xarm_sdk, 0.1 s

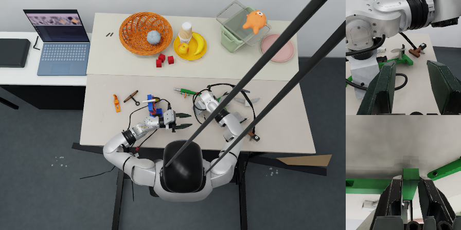R 365 -170 26, 26 -38 -89, 85 52 3, 16. L 231 -35 153, 10 -99 -2, -99 -10 2, 34. Camera -37 39 1046, 31 0 -95, 1 -100 1
right.set_servo_cartesian([365.1, -170.1, 26.5, 178.0, 27.5, 120.5])
right.set_gripper_position(170)
left.set_servo_cartesian([230.9, -35.4, 153.3, 136.3, -88.1, -40.5])
left.set_gripper_position(354)

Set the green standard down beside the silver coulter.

right.set_servo_cartesian([367.0, -180.8, 18.9, 180.0, 29.4, 120.1])
right.set_gripper_position(0)
left.set_servo_cartesian([231.2, -35.6, 153.8, 137.7, -88.3, -42.0])
left.set_gripper_position(368)
